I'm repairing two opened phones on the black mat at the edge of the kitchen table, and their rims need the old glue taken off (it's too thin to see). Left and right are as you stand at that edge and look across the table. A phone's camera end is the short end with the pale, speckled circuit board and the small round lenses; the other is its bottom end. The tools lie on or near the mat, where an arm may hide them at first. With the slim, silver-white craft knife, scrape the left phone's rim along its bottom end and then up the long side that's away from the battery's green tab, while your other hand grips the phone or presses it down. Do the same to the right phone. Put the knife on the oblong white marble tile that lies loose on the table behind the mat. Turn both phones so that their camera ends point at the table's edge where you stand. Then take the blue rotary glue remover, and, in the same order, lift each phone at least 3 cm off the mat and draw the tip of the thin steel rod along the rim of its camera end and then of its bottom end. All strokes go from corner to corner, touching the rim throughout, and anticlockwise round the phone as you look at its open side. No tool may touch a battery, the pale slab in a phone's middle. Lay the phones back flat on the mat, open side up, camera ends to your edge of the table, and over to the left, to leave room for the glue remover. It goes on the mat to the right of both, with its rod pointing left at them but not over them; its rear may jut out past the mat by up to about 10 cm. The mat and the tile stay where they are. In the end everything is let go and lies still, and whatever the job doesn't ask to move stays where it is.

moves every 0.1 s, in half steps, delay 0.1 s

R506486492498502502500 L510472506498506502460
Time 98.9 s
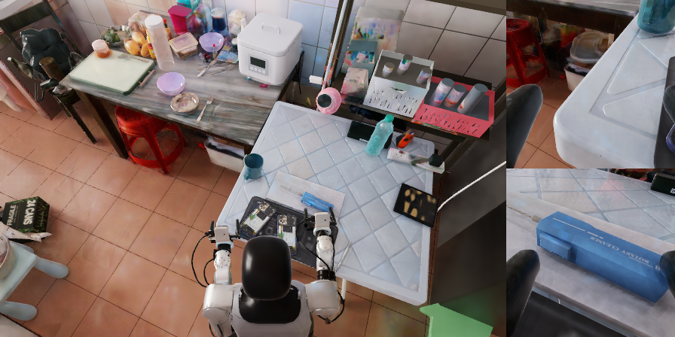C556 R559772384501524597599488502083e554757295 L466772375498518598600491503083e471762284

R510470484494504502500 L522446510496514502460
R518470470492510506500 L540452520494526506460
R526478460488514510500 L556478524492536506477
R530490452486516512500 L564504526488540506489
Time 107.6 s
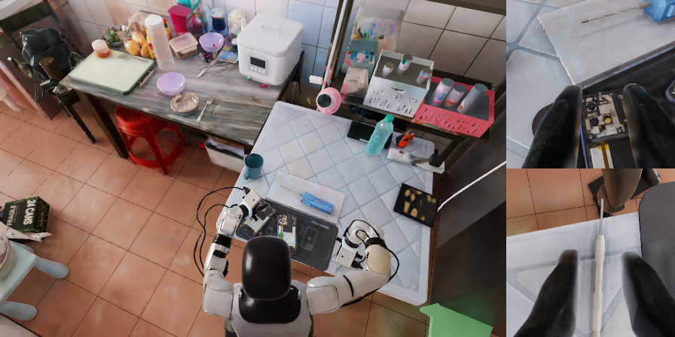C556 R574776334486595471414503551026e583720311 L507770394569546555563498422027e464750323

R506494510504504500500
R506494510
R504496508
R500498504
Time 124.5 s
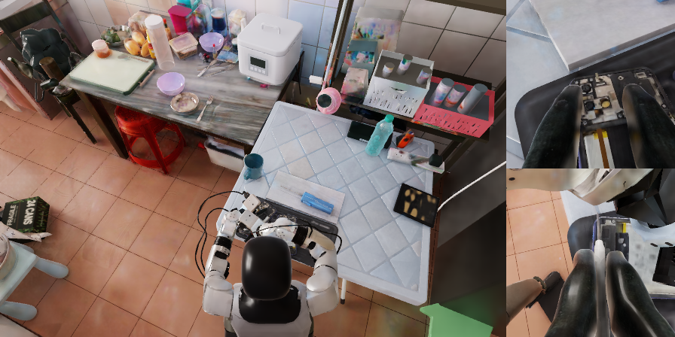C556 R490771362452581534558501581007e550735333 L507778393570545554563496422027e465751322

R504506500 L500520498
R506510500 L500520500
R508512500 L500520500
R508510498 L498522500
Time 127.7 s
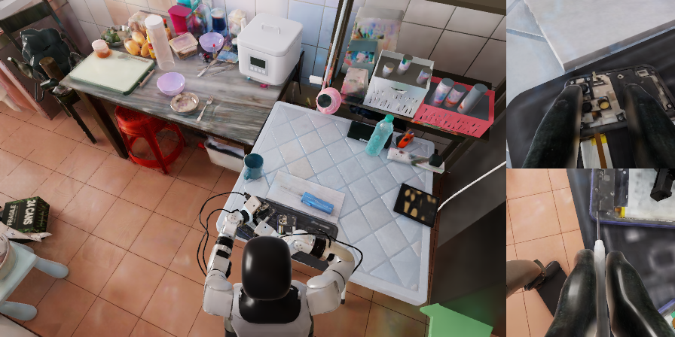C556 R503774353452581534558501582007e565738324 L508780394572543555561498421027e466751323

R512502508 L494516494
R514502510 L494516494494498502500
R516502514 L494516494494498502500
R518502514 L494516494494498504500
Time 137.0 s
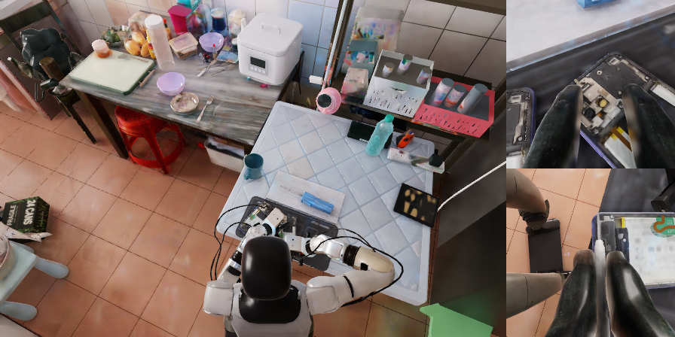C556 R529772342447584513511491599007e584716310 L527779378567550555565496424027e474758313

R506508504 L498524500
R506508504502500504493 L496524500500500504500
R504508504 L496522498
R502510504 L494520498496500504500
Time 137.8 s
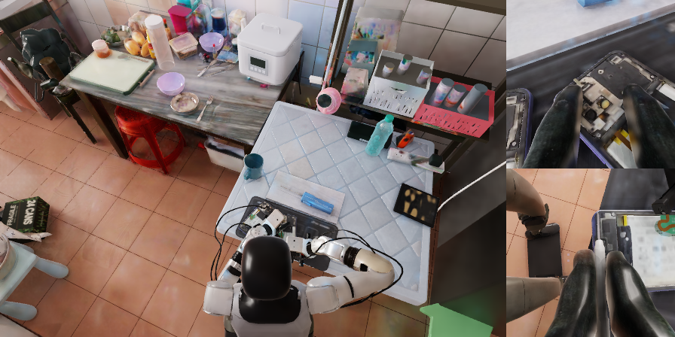C556 R529774342445582514511491599007e585717309 L528780379568547556565497424027e474758312

R514502498 L490518498494498504500
R514502498 L492516498494498504500
R520504498 L492514496
R526504498 L492514496
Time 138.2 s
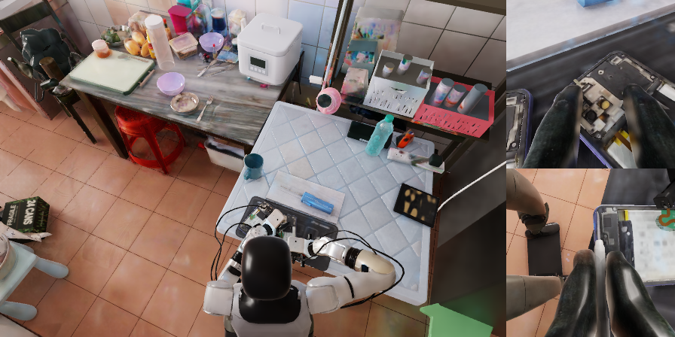C556 R530774342444582514511491599007e585716308 L528780379568547556565497424027e474758313

R530504498 L494514496
R530504500 L494516496
R530502500 L492516496
R530504500 L494516496
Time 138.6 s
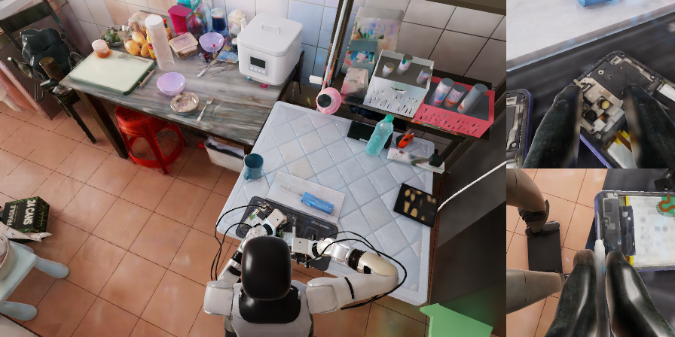C556 R534775341444582514511491599007e586714306 L528780379568548556565497424027e474758313

R530504500 L494514496
R530504502 L492514496
R532502502 L494514496
R532502500 L494516496
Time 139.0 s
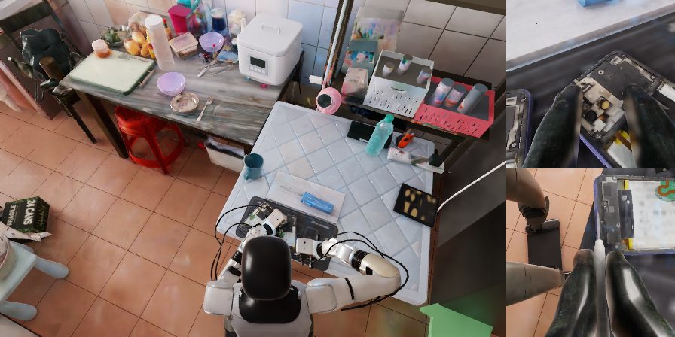C556 R538775341444582514511491599007e586713304 L528780379568548556565497424027e474758313

R532504500 L492516496
R532504500 L492514496
R530502504 L494514496
R528502504 L494516494
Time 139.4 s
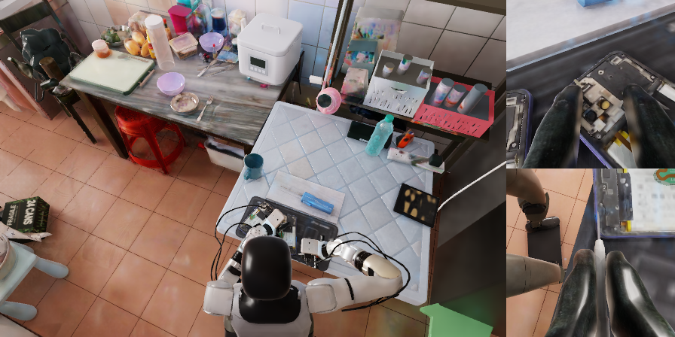C556 R542775341444582514511491599007e586711303 L528780379568548556565497424027e474758313

R522502506 L492516494
R518502506 L492516496
R514502508 L492516496
R510502510 L494516494
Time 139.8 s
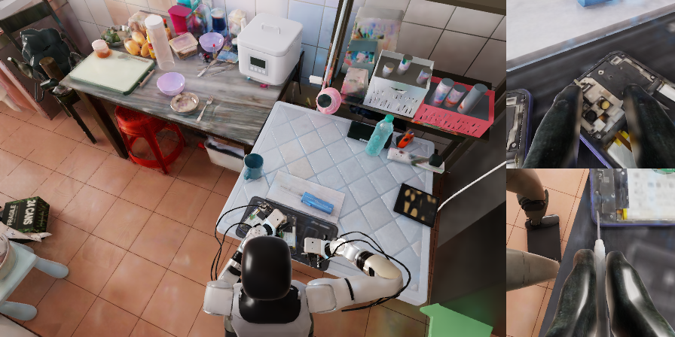C556 R544775341444582514511491599007e587711303 L528780379568548556565497424027e474758313

R510502512 L494516494
R510502514 L492516496
R512502516 L492516496
R512502518 L492516496
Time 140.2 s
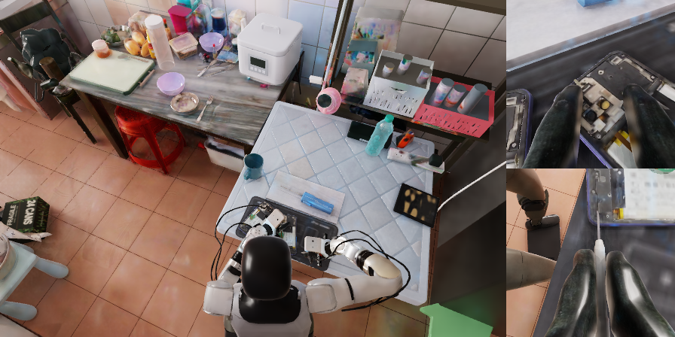C556 R544775343444582513510491599007e586712304 L528780379568548556565497424027e474758313

R514502520 L494516496
R514502522 L494514494
R514502526 L492514496
R512502530 L492514496
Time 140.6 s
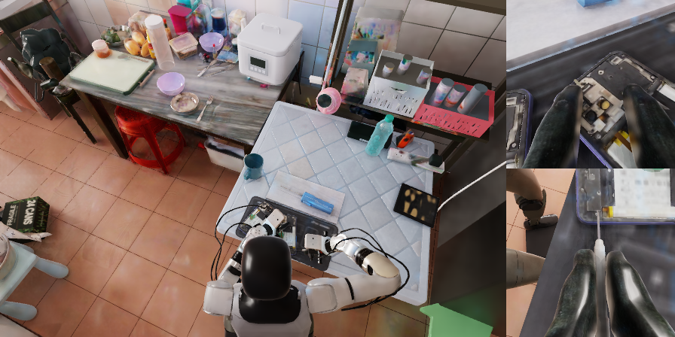C556 R545775346444582513510491599007e586714305 L528780379568548556565497424027e474758313

R512502532 L494516494
R514502532 L494516494
R514500532 L492516496
R514500532 L492516496
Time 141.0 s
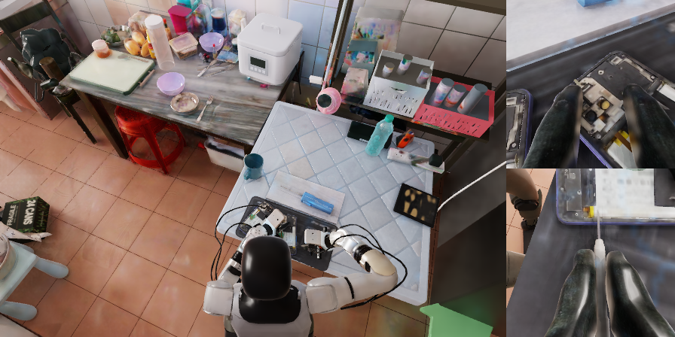C556 R545776350444582513510492599007e585716308 L528780379568548556565497424027e474758313

R514500532 L494516496
R514500534 L494516494
R514500534 L492514496
R512498534 L492514496
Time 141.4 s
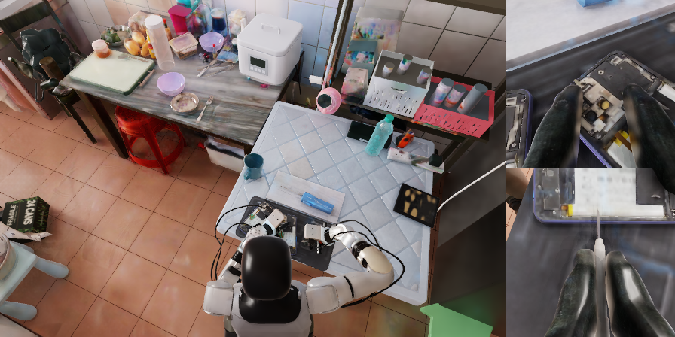C556 R545776355444582513510492599007e584718310 L528780379568548556565497424027e474758313

R512498532 L492516496
R512498532 L494516494
R512498534 L494516494
R514498534 L494516494
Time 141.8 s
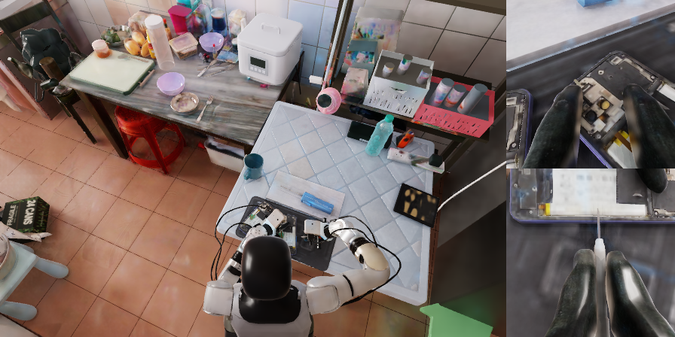C556 R546776359444582512510492599007e582720313 L528780379568548556565497424027e474758313

R514498534 L492516496
R514496534 L492516496
R512496534 L492516496
R512496532 L494516496
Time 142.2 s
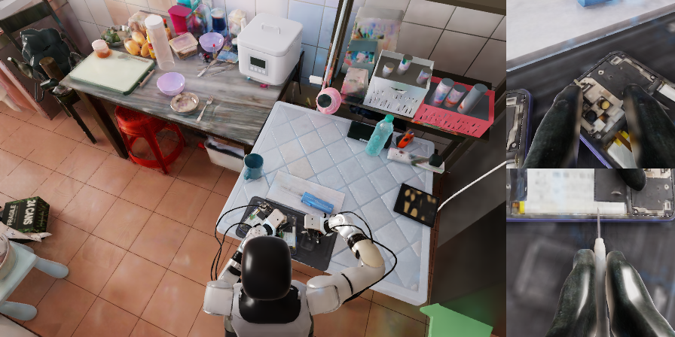C556 R546777364444582512510492599007e580722316 L528780379568548556565497424027e474758313

R510496532 L494516494
R510496534 L492514496
R510496534 L492514496
R512496534 L494516494
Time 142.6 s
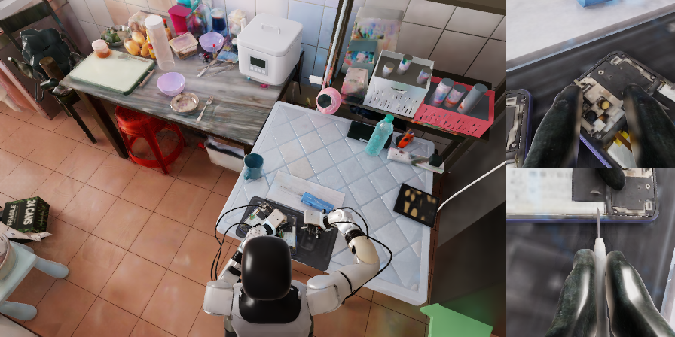C556 R546777368444582513510492599007e577724320 L528780379568548556565497424027e474758313

R512496532 L494516494
R512494532 L492516496
R512494532 L492516496
R510494530 L492516494
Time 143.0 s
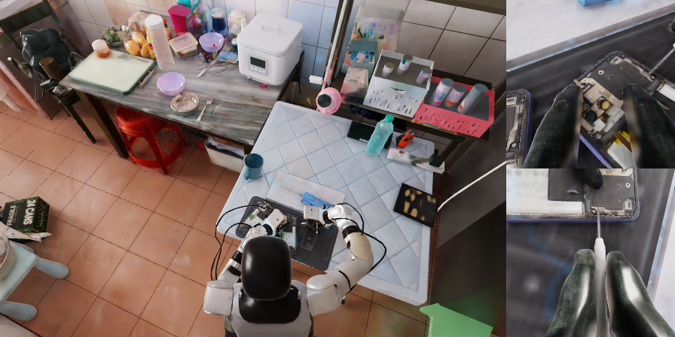C556 R547777373445582512510492599007e574726323 L528780379568548556565497424027e474758313

R510494524 L494516494
R510494522 L494516494
R508494522 L492516496
R508494524 L492516496
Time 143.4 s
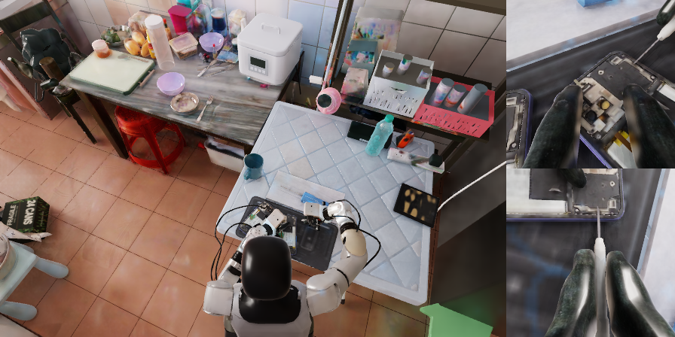C556 R547777376445582513510492599007e571727326 L528780379568548556565497424027e474758313

R510494518 L492516496
R508494514 L494516494
R504494514 L494516494
R502494512 L492516496
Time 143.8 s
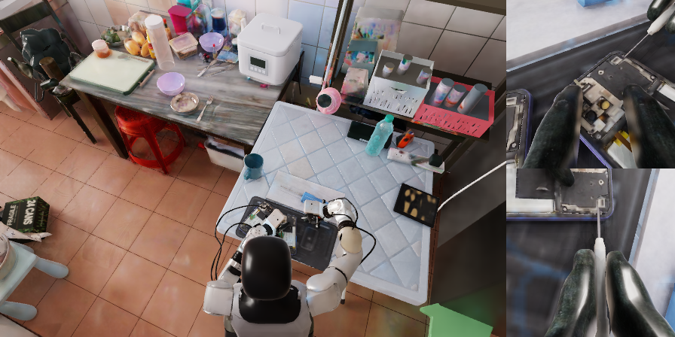C556 R547777378445582513511492599007e568727328 L528780379568548556565497424027e474758313

R504494510 L494514496
R506492506 L494514496
R504494506 L494514496
R504494506 L494514496
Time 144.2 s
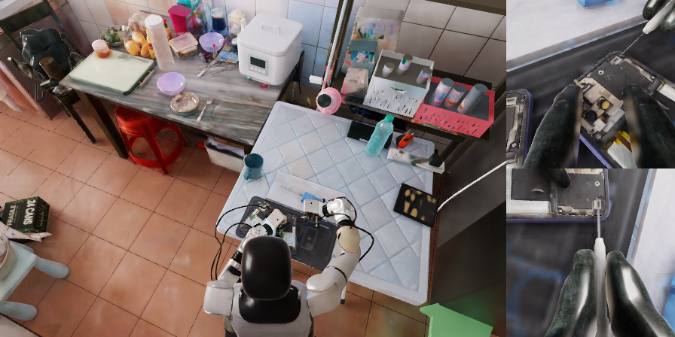C556 R547777378445582513511492599007e567727329 L528780379568548556565497424027e474758313

R504494506 L494514496
R502494504 L494514496
R502496502 L494514496
R500496502 L494512496
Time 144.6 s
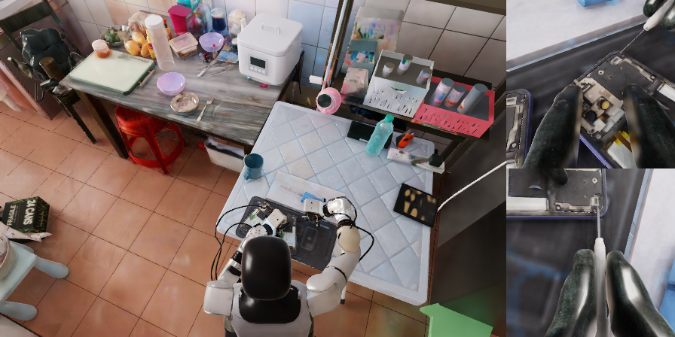C556 R548777379446583514511491599007e567727329 L528780379568548556565497424027e474758313

L494514494
L494514494
L494514494
L494514496
R506482490 L494514494
R512466480 L494514494
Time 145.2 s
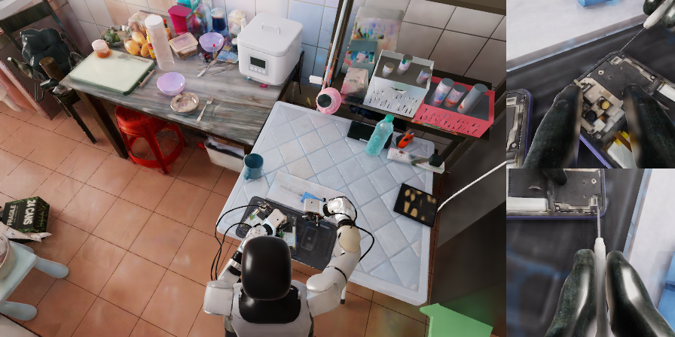C556 R549776379446583514511491599007e570725327 L528780379568548556565497424027e474758313

R500472452498498498494 L496514494
R482486432496496498494 L496514494
R474492420496494498493 L494514496
R470494420496494498493 L492514496
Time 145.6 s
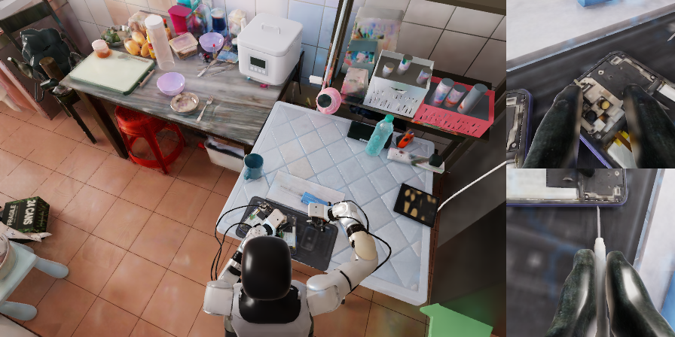C556 R551772369450586512511492599007e579720319 L528780379568548556565497424027e474758313

R474494418498494498493 L494514496
R476494420496496498493 L494514494
R468492422496496498493 L494514494
R460494424494496498494 L494514494
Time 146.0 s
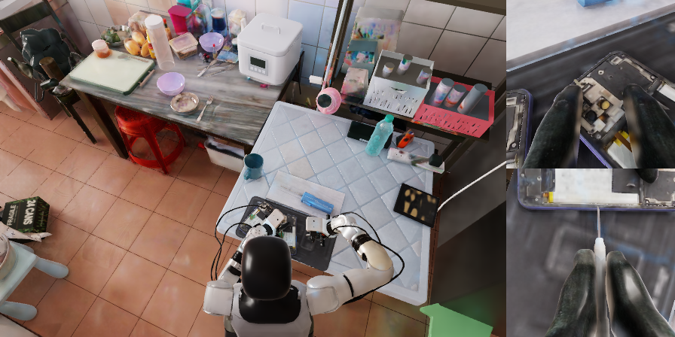C556 R548771355452587510508493599007e584714311 L528780379568548556565497424027e474758313

R462496432494496498493 L494514494
R452500454494494500493 L494514494
R448502474494496500493 L494514494
R450502486494496500494 L496514494
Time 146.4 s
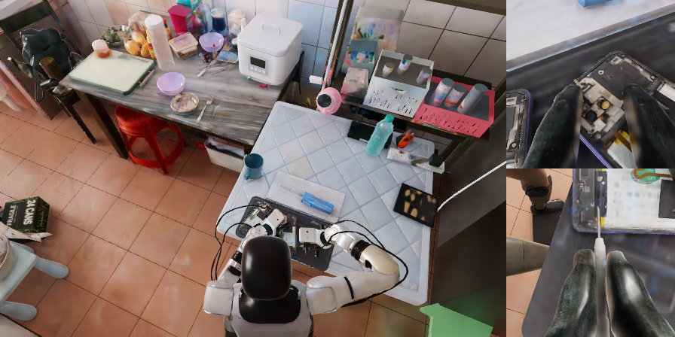C556 R540770346453588506504496600007e585711309 L528780379568548556565497424027e474758313

R460504488494498500493 L494514494
R472504490 L494514496
R478508494496500500494 L494514496
R480508496 L494514496
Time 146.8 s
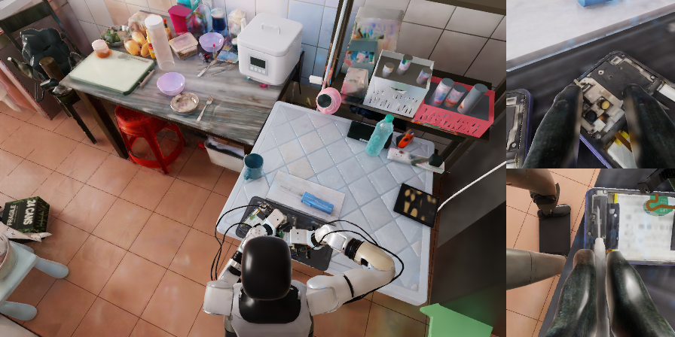C556 R534770345453588503503499600007e584713312 L528780379568548556565497424027e474758313

R482510498 L494514496
R484510498498500500493 L494514494
R484508498 L496512494
R484508498498500500493 L496512494
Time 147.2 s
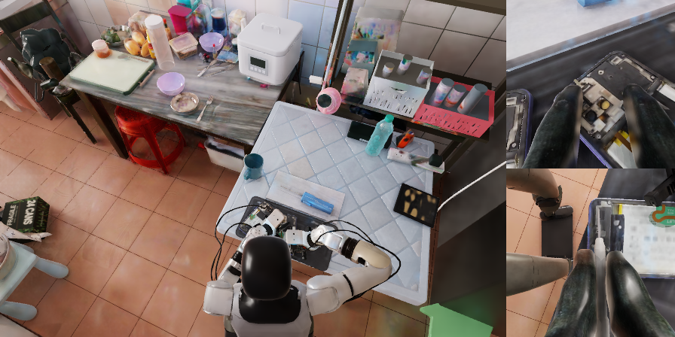C556 R531771344453588501502500600007e583715314 L528780379568548556565497424027e474758313

R488508498 L494514494
R490504498 L494514496
R496502500 L494514496
R496500500 L494514496
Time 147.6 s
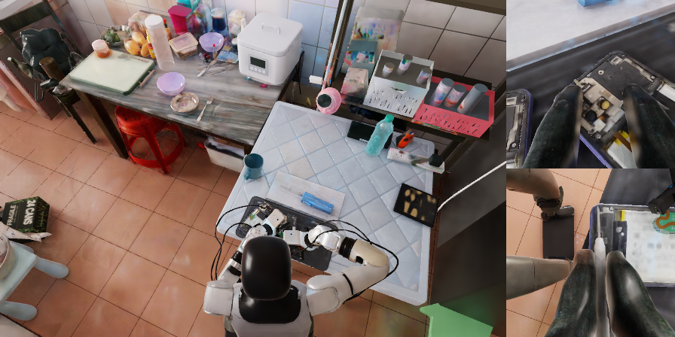C556 R530772344453589501503501600007e582716315 L528780379568548556565497424027e474758313

R496500500 L494514496
R496500500 L494514496
L496514494
L496514494
L494514496
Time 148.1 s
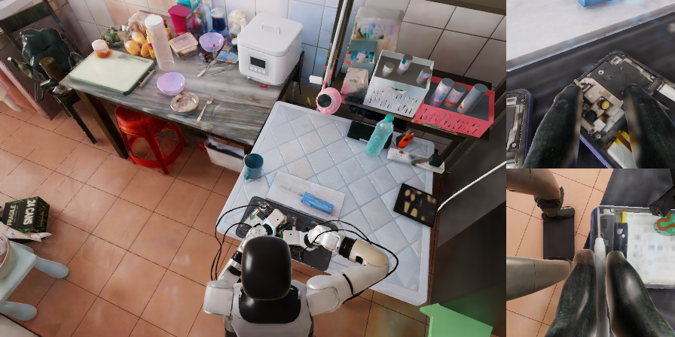C556 R529772344453588501503501600007e582717315 L528780379568548556565497424027e474758313

L494514496
L494514496
L494514496
L494514496
L494514496
R500504500 L494514494
R502506500500498502493 L494514494
R504506500 L494512496
R506508502 L494514494
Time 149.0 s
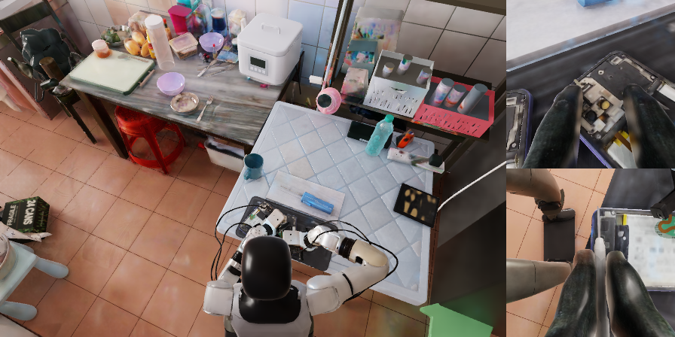C556 R529773344451587501502501600007e582717315 L528780379568548556565497424027e474758313

R506508500 L494514494
R506510500 L494514494
R504510500 L494514494
R502512500 L494514494
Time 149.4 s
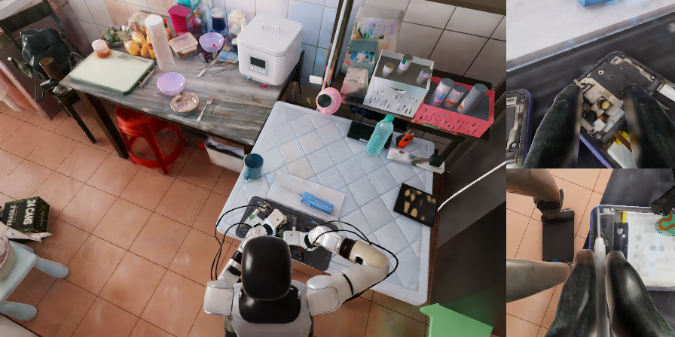C556 R530774344451587501502501600007e582718315 L528780379568548556565497424027e474758313

R502510500 L496514494
R504506500 L496514494
R506504498 L494514496
R508502496 L494514496
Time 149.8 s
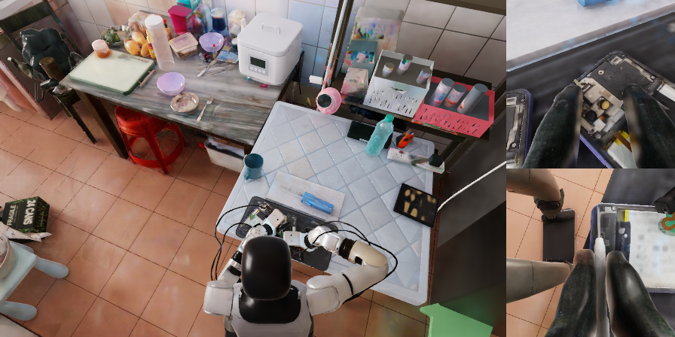C556 R529775344451587500502501600007e582718315 L528780379568548556565497424027e474758313

R512502496 L494514496
R514502496 L494514496
R516502494500500500493 L494514496
R518502494 L494514496
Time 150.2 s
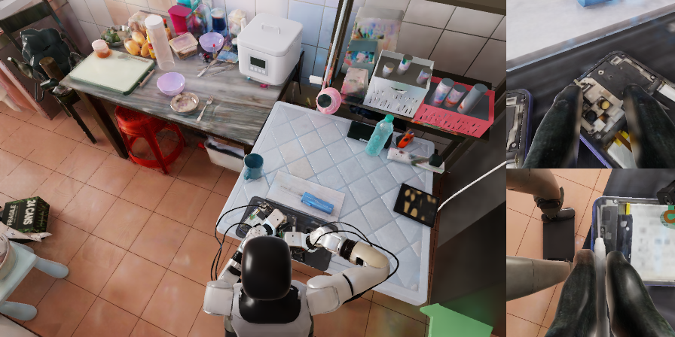C556 R531775344451587501503501600007e583717313 L528780379568548556565497424027e474758313

R522502496502502500494 L494514496
R522502498 L494514494
R524502498 L494514494
R524500500504502498494 L496512494
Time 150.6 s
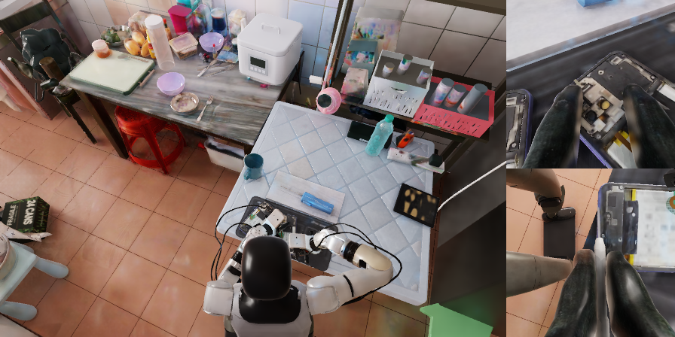C556 R534775342451587501503500600007e584716311 L528780379568548556565497424027e474758313

R526500500 L494514494
R524500500 L494514496
R522502500 L494514496
R522502500504502498494 L494514496
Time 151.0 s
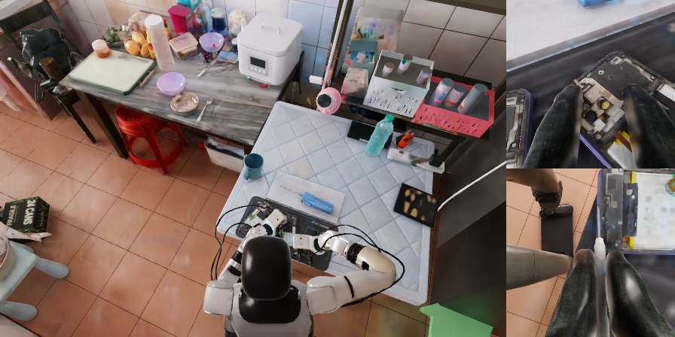C556 R538775342451587503504499600007e585714309 L528780379568548556565497424027e474758313

R524502500 L494514494
R526502500 L494514494
R524502500 L494514496
R526502500502502498494 L494514494
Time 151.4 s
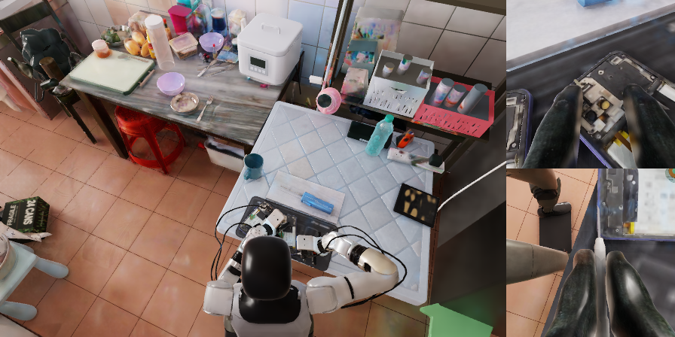C556 R541775342451587504504498600007e585713307 L528780379568548556565497424027e474758313

R524502502 L496514494
R524502504 L496514494
R520502504502502498494 L494514496
R520502504 L494514496
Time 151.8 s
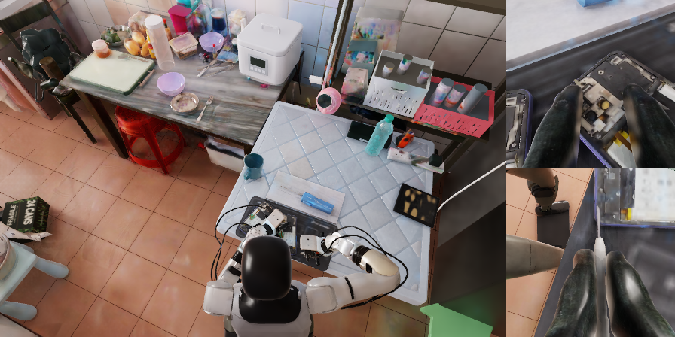C556 R544775342451587506505496600007e586712306 L528780379568548556565497424027e474758313

R514504504 L494514496
R512504506 L494514496
R510504508502502498494 L494514496
R510504512 L494514496
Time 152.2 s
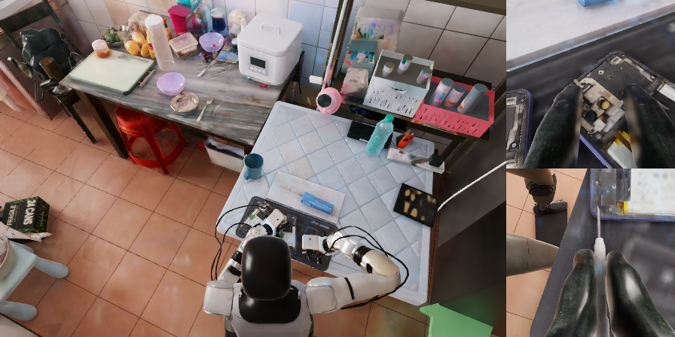C556 R545775343451587506505496600007e586712306 L528780379568548556565497424027e474758313

R512504514 L494514494
R512504514 L494514494
R512504516500504496494 L494514496
R512504518 L494514496
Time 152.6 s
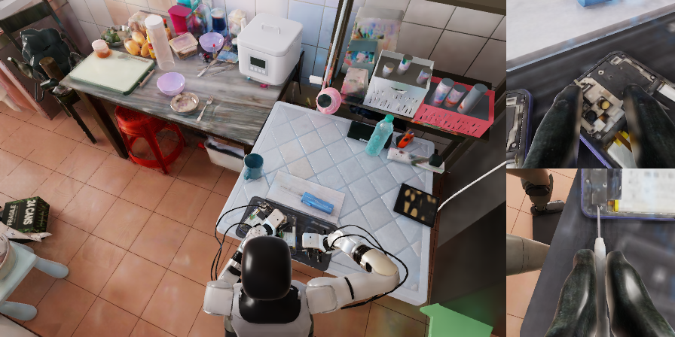C556 R545776345451587507506495600007e586713307 L528780379568548556565497424027e474758313

R512504520502504496494 L494514494
R514504522 L496512494
R514504522 L496514494
R512504524502504496494 L494514494
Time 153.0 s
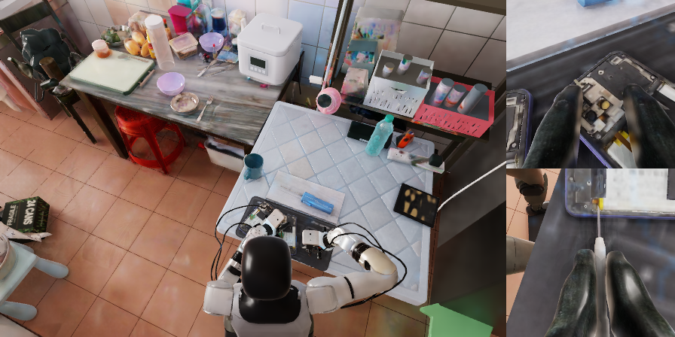C556 R546776349451587509507494600007e585714308 L528780379568548556565497424027e474758313

R512504524502504496493 L494514496
R512504524 L494514496
R512504524502504496493 L494514496
R512504524 L494514496
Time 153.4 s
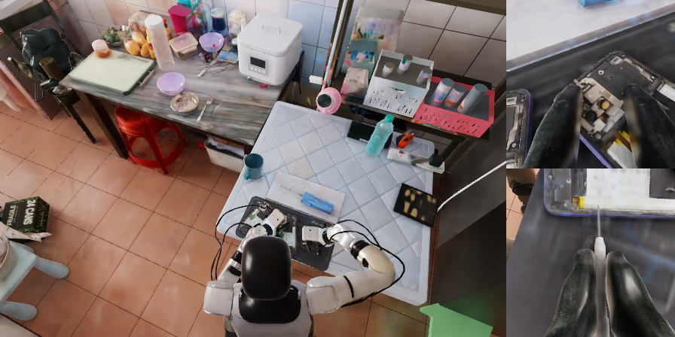C556 R546776352451587510508493599007e584716310 L528780379568548556565497424027e474758313

R512502522502504496493 L494514494
R512502524 L494514494
R512502524502504498493 L494514496
R510502526 L494514496
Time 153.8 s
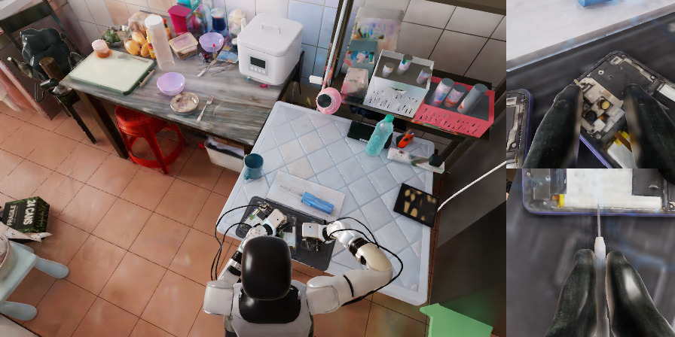C556 R546776356452587512509491599007e583718312 L528780379568548556565497424027e474758313

R510502524504504496493 L494514494
R512500524504504496493 L494514494
R512500524 L494514494
R510500526 L494514494
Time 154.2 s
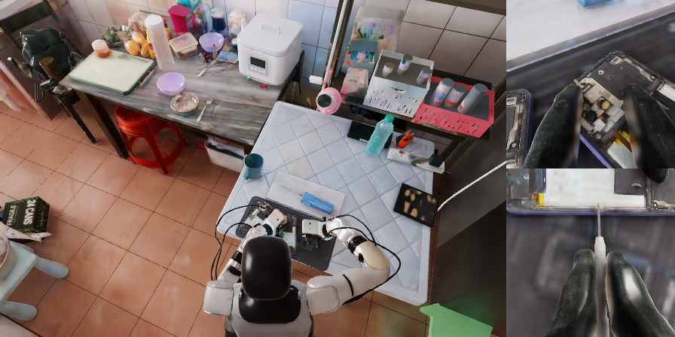C556 R547777360452587514510490599007e582719314 L528780379568548556565497424027e474758313

R510500526502502498493 L494514494
R510500526504502498493 L494514494
R510500526 L494514494
R510500526504504496493 L496514494
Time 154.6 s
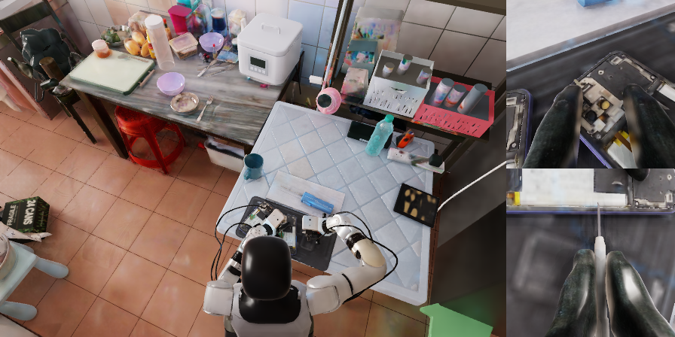C556 R547777364452587515510489599007e581721316 L528780379568548556565497424027e474758313

R510500524502504496493 L496514494
R510500524 L494514496
R510500526502504498493 L494514496
R510500526 L494514496
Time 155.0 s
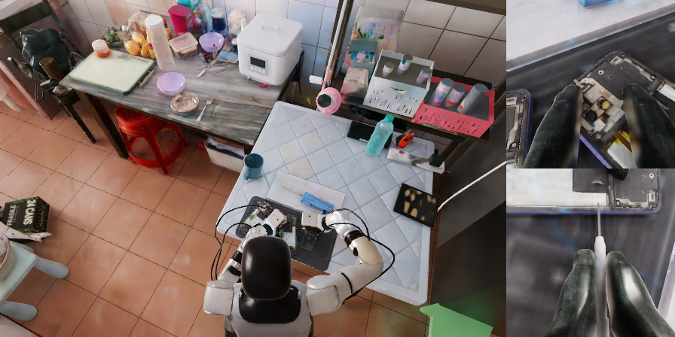C556 R547777368453587517512488599007e579722318 L528780379568548556565497424027e474758313

R510500524504502496493 L494514496
R508500524 L494514496
R508500524504502496493 L494514496
R508500524 L494514496
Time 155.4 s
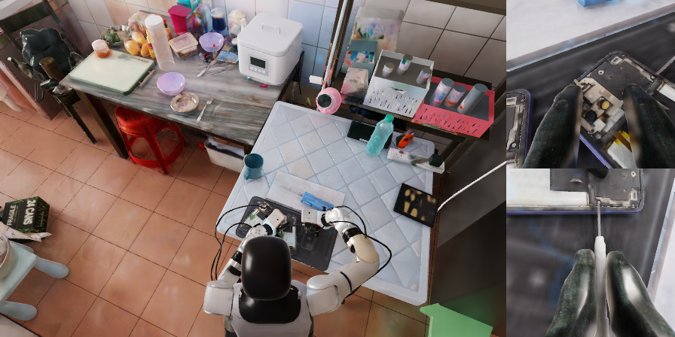C556 R547777371454587519513486598007e577723320 L528780379568548556565497424027e474758313

R510500524 L494514494
R510500522502502498493 L494514494
R510498516 L494514496
R508498514 L494514494
